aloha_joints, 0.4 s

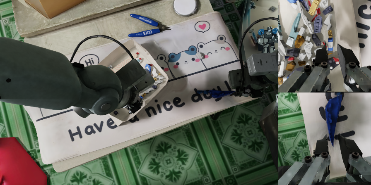R joints 49 49 -129 88 47 5 -30, 441 -266 18, 1 29 -96, 99 15 6, 17. L joints -39 -70 108 -105 -114 18 -24, 413 -1 29, 22 -26 -94, -81 -58 -3, 16. Camera 131 -9 980, 30 1 -95, 2 -100 0
[-0.686, -1.224, 1.882, -1.837, -1.995, 0.316, -0.422, 0.17, 0.848, 0.856, -2.251, 1.532, 0.818, 0.091, -0.522, 0.18]

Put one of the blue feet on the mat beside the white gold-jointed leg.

[-0.665, -1.235, 1.883, -1.812, -1.987, 0.313, -0.419, 0.17, 0.848, 0.856, -2.251, 1.533, 0.820, 0.091, -0.521, 0.18]
